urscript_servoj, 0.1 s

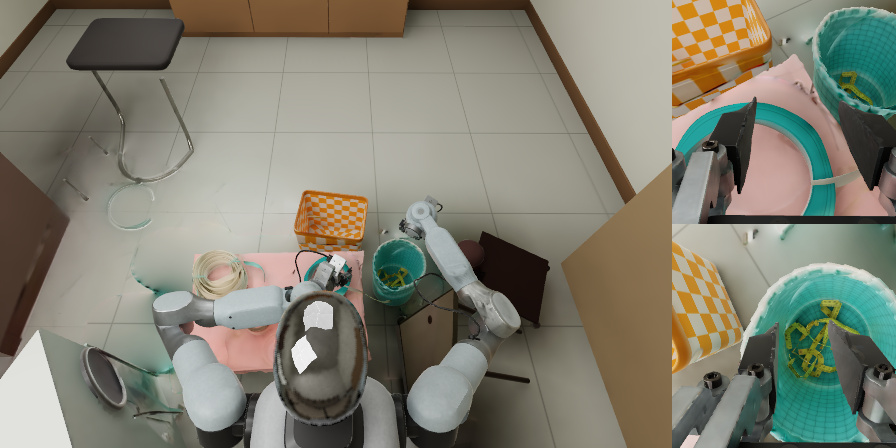R joints 1 52 -26 72 133 -30 73, 666 -291 536, 37 -4 -93, -52 -83 -17, 29. L joints -1 -53 56 -117 -91 25 -57, 504 -44 588, 68 -36 -64, -51 -86 -6, 50. Camera -87 -21 1756, 55 0 -84, 1 -100 0
servoj([0.0093, 0.8996, -0.4491, 1.2527, 2.3188, -0.5176, 1.2736]) # right
rq_move(175) # right
servoj([-0.0242, -0.9333, 0.9785, -2.0383, -1.5916, 0.4293, -0.9939]) # left
rq_move(118) # left

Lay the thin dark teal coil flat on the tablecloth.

rq_move(172) # right
servoj([-0.0264, -0.9340, 0.9818, -2.0407, -1.5945, 0.4312, -0.9947]) # left
rq_move(117) # left
